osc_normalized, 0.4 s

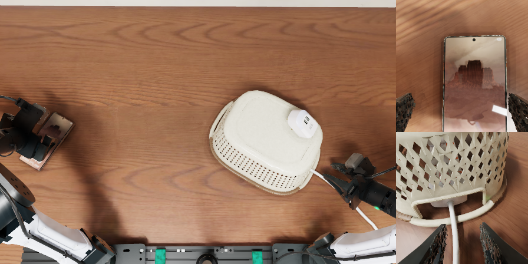R 213 -319 52, 57 62 -53, 73 -68 -1, 34. L 319 455 37, 43 -20 -88, -49 -87 -4, 92. Camera 36 37 893, 32 -1 -95, 0 -100 1

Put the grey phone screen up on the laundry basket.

[0.000, 0.000, 0.000, 0.000, 0.000, 0.000, 0.26, 0.000, -0.004, -0.001, 0.003, -0.004, 0.000, -1.00]
